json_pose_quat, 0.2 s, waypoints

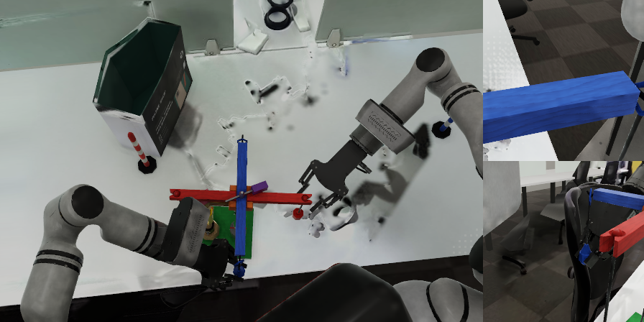R 247 -194 199, -12 88 -45, 99 16 5, 34. L 214 -3 187, -55 -47 -69, -66 75 1, 21. Camera 124 49 1017, 30 -20 -93, -57 -82 0
{"right": {"position": [0.247, -0.194, 0.199], "rotation": [0.385, -0.541, -0.657, -0.356], "gripper": 0.034}, "left": {"position": [0.214, -0.003, 0.187], "rotation": [0.371, 0.326, -0.859, 0.135], "gripper": 0.021}}

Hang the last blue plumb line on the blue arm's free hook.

{"right": {"rotation": [0.385, -0.542, -0.657, -0.356], "gripper": 0.035}, "left": {"position": [0.215, -0.006, 0.184], "rotation": [0.372, 0.325, -0.858, 0.138], "gripper": 0.000}}
